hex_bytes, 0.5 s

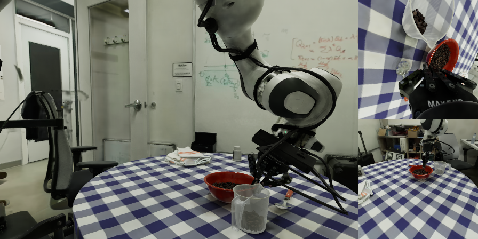R 216 246 594, -37 89 26, -72 -45 52, 7. Camera 294, 0 8 100, 100 0 0

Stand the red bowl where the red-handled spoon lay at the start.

8549B27097FC8087FFFF3
